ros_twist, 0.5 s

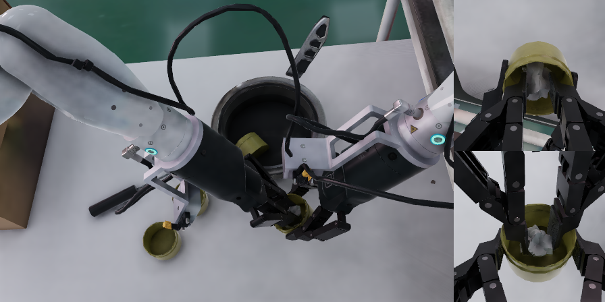R 337 3 93, -14 57 -81, 99 6 -13, 61. L 339 3 106, -8 -53 -84, 94 24 -24, 21. Camera 149 -2 701, 44 17 -88, 8 -99 -15

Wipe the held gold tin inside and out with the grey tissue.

right_twist: {linear: {x: 0.000, y: 0.001, z: 0.000}, angular: {x: 0.00, y: 0.00, z: 0.00}}
right_gripper: {position: 0.050}
left_twist: {linear: {x: 0.001, y: 0.003, z: 0.002}, angular: {x: 0.16, y: 1.10, z: 1.74}}
left_gripper: {position: 0.010}
